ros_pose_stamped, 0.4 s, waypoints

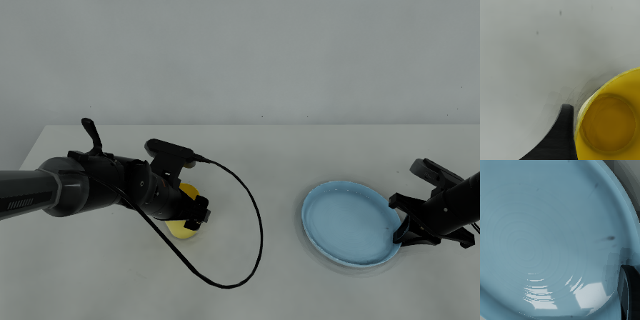R 325 -236 20, 11 34 -94, -33 -88 -35, 4. L 364 154 52, 43 -18 -89, -37 -93 0, 70. Camera 2 43 562, 69 1 -73, 1 -100 -1
right_pose: {position: {x: 0.3252, y: -0.2363, z: 0.0205}, orientation: {x: -0.968, y: 0.173, z: -0.026, w: 0.178}}
right_gripper: {position: 0.0037}
left_pose: {position: {x: 0.3641, y: 0.1543, z: 0.0522}, orientation: {x: 0.953, y: -0.184, z: 0.234, w: 0.048}}
left_gripper: {position: 0.0704}

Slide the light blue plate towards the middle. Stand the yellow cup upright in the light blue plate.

right_pose: {position: {x: 0.3221, y: -0.2369, z: 0.0448}, orientation: {x: -0.969, y: 0.173, z: -0.023, w: 0.175}}
right_gripper: {position: 0.0000}
left_pose: {position: {x: 0.3652, y: 0.1547, z: 0.1013}, orientation: {x: 0.952, y: -0.186, z: 0.239, w: 0.047}}
left_gripper: {position: 0.0295}
